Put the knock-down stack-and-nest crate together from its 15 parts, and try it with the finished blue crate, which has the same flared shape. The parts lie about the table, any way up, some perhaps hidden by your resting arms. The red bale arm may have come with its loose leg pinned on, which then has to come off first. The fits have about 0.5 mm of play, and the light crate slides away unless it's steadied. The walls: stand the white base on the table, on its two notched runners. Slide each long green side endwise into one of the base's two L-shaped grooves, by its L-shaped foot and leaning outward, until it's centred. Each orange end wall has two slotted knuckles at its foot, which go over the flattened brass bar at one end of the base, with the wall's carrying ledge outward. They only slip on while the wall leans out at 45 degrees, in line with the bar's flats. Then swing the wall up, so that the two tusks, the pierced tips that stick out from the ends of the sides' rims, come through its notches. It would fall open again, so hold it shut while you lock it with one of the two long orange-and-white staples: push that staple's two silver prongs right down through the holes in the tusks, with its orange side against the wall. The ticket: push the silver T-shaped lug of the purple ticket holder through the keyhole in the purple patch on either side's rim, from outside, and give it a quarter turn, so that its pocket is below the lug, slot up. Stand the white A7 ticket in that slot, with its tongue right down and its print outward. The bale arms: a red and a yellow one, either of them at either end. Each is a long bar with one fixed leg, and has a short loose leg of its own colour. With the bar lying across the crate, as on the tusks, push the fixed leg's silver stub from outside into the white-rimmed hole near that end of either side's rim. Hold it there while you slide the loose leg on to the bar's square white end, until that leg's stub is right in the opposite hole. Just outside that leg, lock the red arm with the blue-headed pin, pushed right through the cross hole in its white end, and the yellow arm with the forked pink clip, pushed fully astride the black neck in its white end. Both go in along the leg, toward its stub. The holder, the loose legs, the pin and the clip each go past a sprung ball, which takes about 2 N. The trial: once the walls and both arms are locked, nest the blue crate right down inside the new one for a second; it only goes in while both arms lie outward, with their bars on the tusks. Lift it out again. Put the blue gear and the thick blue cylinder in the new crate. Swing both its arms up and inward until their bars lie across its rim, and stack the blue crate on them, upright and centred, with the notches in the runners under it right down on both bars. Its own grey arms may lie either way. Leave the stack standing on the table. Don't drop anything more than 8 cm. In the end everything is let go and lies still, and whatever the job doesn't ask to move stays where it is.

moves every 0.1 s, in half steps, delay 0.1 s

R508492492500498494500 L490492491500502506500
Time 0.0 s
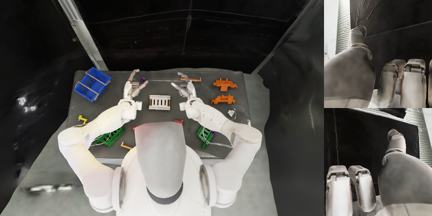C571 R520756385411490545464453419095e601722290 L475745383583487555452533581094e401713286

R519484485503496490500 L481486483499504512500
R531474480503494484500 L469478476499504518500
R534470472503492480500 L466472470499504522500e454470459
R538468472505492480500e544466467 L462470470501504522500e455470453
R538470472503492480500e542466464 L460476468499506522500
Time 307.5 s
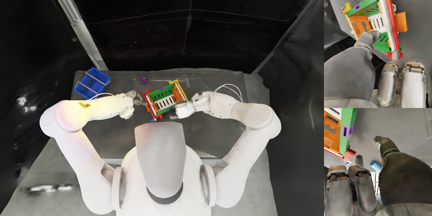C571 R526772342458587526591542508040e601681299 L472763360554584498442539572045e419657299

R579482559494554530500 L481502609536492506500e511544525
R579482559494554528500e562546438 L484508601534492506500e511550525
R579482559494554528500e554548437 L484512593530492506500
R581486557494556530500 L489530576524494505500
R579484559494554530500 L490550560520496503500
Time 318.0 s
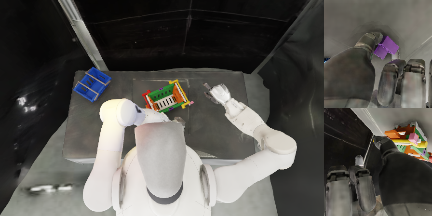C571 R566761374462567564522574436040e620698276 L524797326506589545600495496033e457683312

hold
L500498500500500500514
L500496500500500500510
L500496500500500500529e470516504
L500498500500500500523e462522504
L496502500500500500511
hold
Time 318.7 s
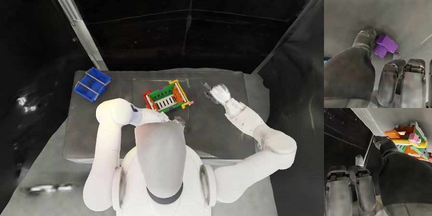C571 R566761374462567564522574436040e620698276 L524797326506589546600495496059e453685312

hold
hold
hold
hold
hold
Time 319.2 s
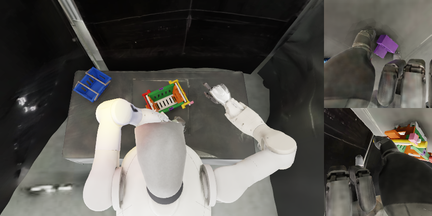C571 R566761374462567564522574436040e620697276 L524797326506589546600495496060e453684312

hold
R493502490496494496505 L498484496
R485502481495490490505 L496468494
R472502468491482479500 L490456495500498498500
R461504456488474473500 L484450493500496498500e456472497
R453502447486468467500 L466446502496486492500e430472494
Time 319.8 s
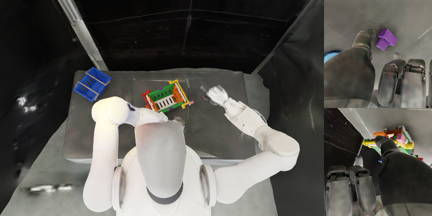C571 R560763367464577553542564436044e621695274 L522788324506589545600495496060e446678311

R446504437484464461500 L445444509493480484500
R442506434484462459505 L427438520491472477492
R440508434482460459505 L412436525490464473492
R440524434482460461500 L408434525490462473493
R440540434484462461500e473492552 L406434524490462471500
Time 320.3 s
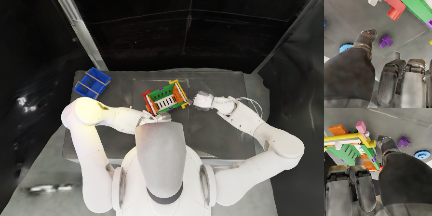C571 R546766351480593530579533449048e620691277 L505773327513591540595477521053e423671305

R438554432482460459500e458492568 L406434526490462471495
R436562432482460459500 L406434524490462471500
R442556438484464463500 L408444523490464471500
R449550445486468467500 L408456523490464471500
R460540460489476475500e426476566 L400480524490460469500
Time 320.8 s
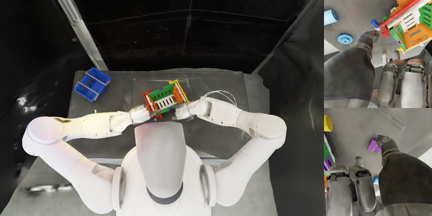C571 R529782332512599512598490482048e606688295 L477756333525589537570457557047e394668281

R470530468491482481500e431470554 L394500526488458469500
R481516483497486488500 L392512526486458467500
R489510489496492494500 L390514525488456465500
R494508492498496496500 L395516522488458469500
R494506492498496496500e471478514 L400516522488462471500
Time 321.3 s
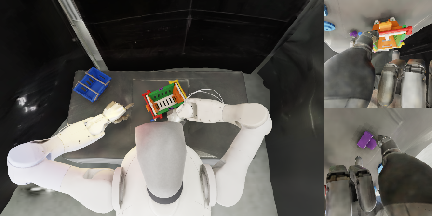C571 R524787326521597509598479493048e594684305 L448758340537584539526450583047e382676262

R496504496e471474514 L423512517491470475500
R498498504 L441510512493476482500
L461508508495484490500
L478504505496492494500
Re488486505 L486502503498494496500
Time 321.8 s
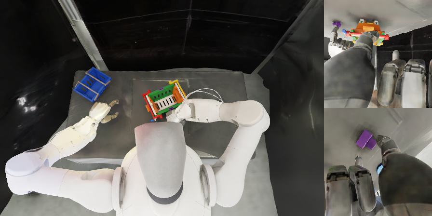C571 R524787326522597509597478495048e590682307 L434761343542581541502454589047e379680256

Re486484505 L488500503500496496500
L494500502
hold
Le498506492
Le498506492
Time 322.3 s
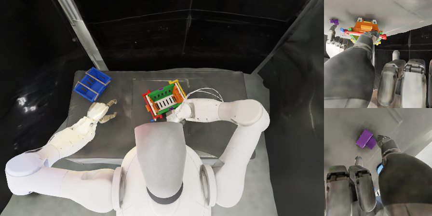C571 R524787326522597509597478495048e589680307 L432761343543580542499454589047e379680255

hold
hold
hold
hold
hold
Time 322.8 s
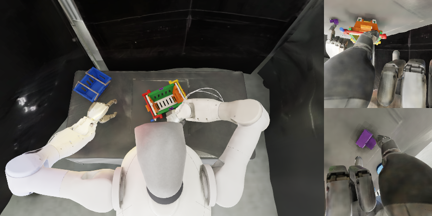C571 R524787326522597509597478495048e589680307 L432761343543580542499454589047e379681254

hold
hold
R500508500
R502512502
R504514502500498498500
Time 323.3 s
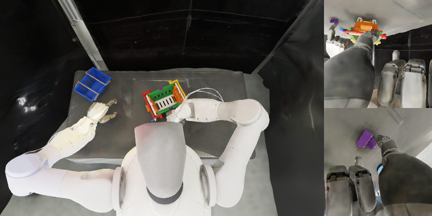C571 R524788326522597508597478495048e588680308 L432761343543580542499454589046e379681254

R502512502
R502512500502498500500
R502510502e484492507
R502508502e482490507
R500506502500498500500
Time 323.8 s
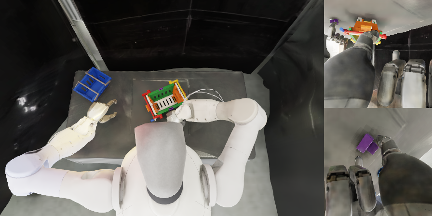C571 R524791327522597510597478496048e586681309 L432761343543580542499454589046e379681254

R502508500
R502506500
R502506500
R502508500
R502508500e488496505
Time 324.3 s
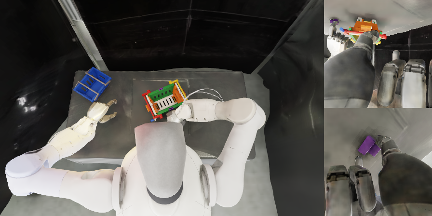C571 R525793327522597510597478496048e585681309 L432761343543580542499454589046e379681254

R502508500e486494505
R500506502
R502508500
R502508500
R502506500
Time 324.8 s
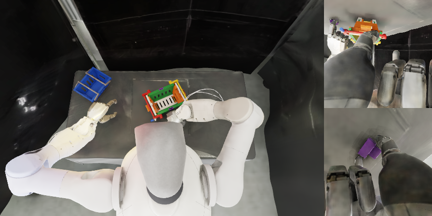C571 R525795327522597510597478496048e583681310 L432761343543580542499454589046e379681254

R500504500
hold
hold
hold
R500502498500498500491
R500504498500498500491
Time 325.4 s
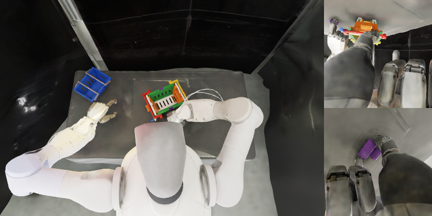C571 R525795327522597510598478497046e583682310 L432761343543580542499454589046e379681254

R500506498500500500494
R500506498
R500504498500500500462
R500502498500500500462
R500500500500500500468
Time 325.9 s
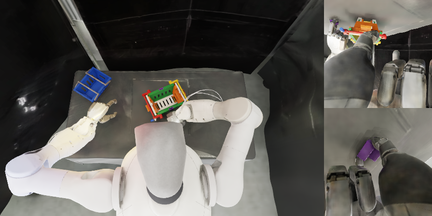C571 R525796327522597510598478496035e583682310 L432761343543580542499454589046e379681254

R500500500500500500468
R500500498500498500468
R500488500
R500476500
R502472500
R502482500e494478498
R500482502e492478500
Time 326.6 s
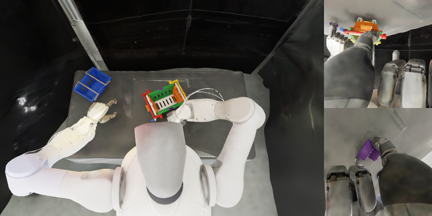C571 R525792327522597510598478497035e584679310 L432761343543580542499454589046e379681254

R498476500
R500472500
R502482500
R500494500
hold
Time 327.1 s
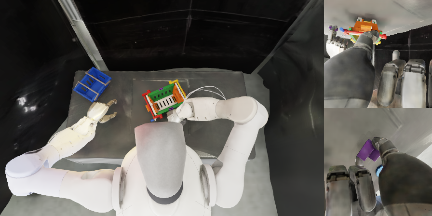C571 R525787327522597510598478497035e584675308 L432761343543580542499454589046e379681255

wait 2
R500496500496512506490 L516502507496498500500
R500492498493522512490 L529504516494496500500
R498486498489534521490 L556506527488492499507
R496482498482546531490 L578508537482490499507
R498482496480550533490 L594510544480490497507
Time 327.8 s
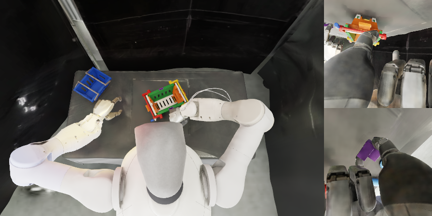C571 R525784326507600496596492473035e593677304 L444762349541583537493462592049e384679268

R498482496480552531490 L605512548478488497506
R498482498480552531490 L609512549478488499507
R498484498478550531490 L609512549478488499505
R498488500474550531490 L609514549478486497500
R496490500474550531490 L609512549478486497500
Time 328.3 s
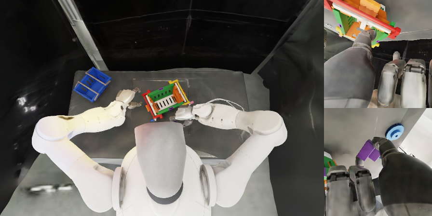C571 R524780326475595481575507434035e606684295 L469765362539588526481480596057e399678291

R496490500472550528490 L607512547476488499500
R498490500472550528490 L605514546478488497500
R498490502470548528490 L588518537482490497500
R496492502468546528490 L572522528486492499500e580508537
R496492502466546528490 L547530519492496500500e569504526
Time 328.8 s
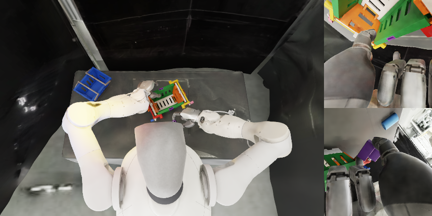C571 R522777326440577477534499406035e614692286 L495769375539591513469500595057e420683306

R496494502464544528490 L532534508
R496494504464544528490 L518538503
R494494504464542528490 L514536501
R494496504462540528490 L508524500e528502508
R496496504460540530490 L504512500e526490506
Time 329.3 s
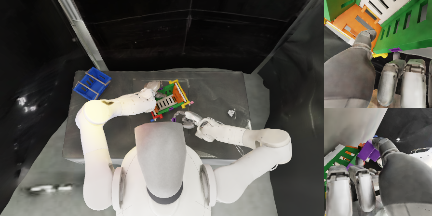C571 R520774327412547488494465407034e617699280 L502779376539591511468503595057e431687310

R496498504460538530490 L504500504
R494498506460536530490
R494500506460536532490
R496502506460534534490 Le514486503
R496502506458532534490 Le518484503
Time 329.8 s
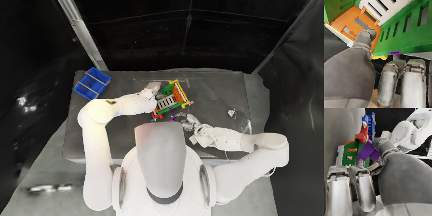C571 R519774330402516509481428433034e617705278 L502779377539591511468502595057e434686311

R494502506458532534490
R492506508460532536490
R492508508462530538490
R493510510462530540490
R495514512462530540490 Le518484503
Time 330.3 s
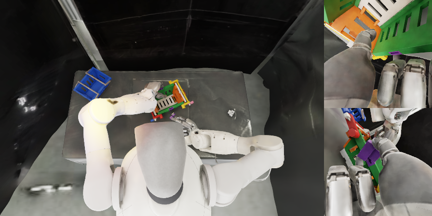C571 R518775332408491538498404471034e616712277 L502779377539591511469502595057e435684311

R493514514468526536490e489538491 Le520484503
R491514515472524532490e489538489
R491516515481514521490
R489512519491506510490
R491508515
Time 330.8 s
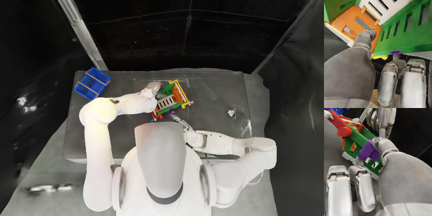C571 R516779337420480557518402491034e613719277 L502779377539591511469502595057e437682311

R493506510
R498504504
Le510492501
Le510494501
hold
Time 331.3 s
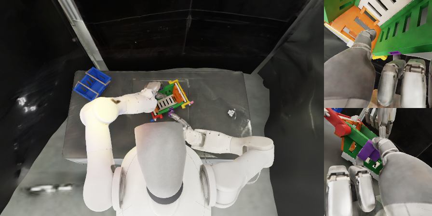C571 R515780339421480557519402492034e612720278 L502779377539591511469502595057e438682312

hold
hold
hold
hold
hold
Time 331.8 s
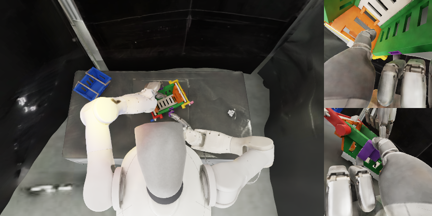C571 R515780338421480557519402492034e612720278 L502779377539591511469502595057e439681312

hold
L502502496
L502502494
L500500494498498500500
L500500494
L502502494
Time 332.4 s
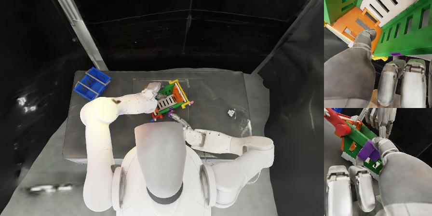C571 R515780338421480557519402492034e612720278 L503779376540591511468503595057e439681312

L502502494
hold
Le508494500
Le508494500
hold
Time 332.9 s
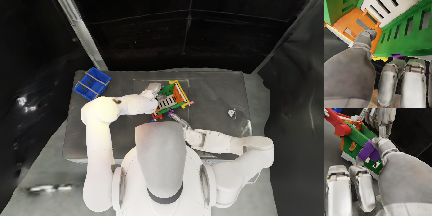C571 R515780338421480557519402492034e612720278 L503779375540591511468503595057e440680312

hold
hold
hold
R498500500
R498500500504500500490
